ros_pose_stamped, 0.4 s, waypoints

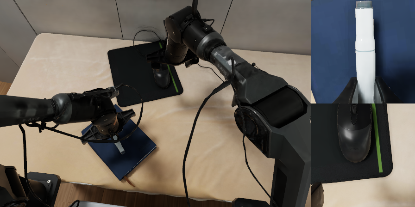R 416 -38 150, 26 6 -97, 25 -97 1, 87. L 202 130 62, 9 9 -99, 64 -77 -1, 15. Camera -10 -34 691, 46 5 -88, 12 -99 0
right_pose: {position: {x: 0.4161, y: -0.0376, z: 0.1500}, orientation: {x: -0.983, y: -0.127, z: -0.131, w: 0.014}}
right_gripper: {position: 0.0869}
left_pose: {position: {x: 0.2024, y: 0.1296, z: 0.0617}, orientation: {x: -0.939, y: -0.338, z: -0.058, w: 0.028}}
left_gripper: {position: 0.0150}

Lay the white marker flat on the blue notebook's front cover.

right_pose: {position: {x: 0.4161, y: -0.0376, z: 0.1499}, orientation: {x: -0.983, y: -0.128, z: -0.129, w: 0.013}}
right_gripper: {position: 0.0881}
left_pose: {position: {x: 0.2027, y: 0.1242, z: 0.0417}, orientation: {x: -0.943, y: -0.327, z: -0.057, w: 0.022}}
left_gripper: {position: 0.0027}
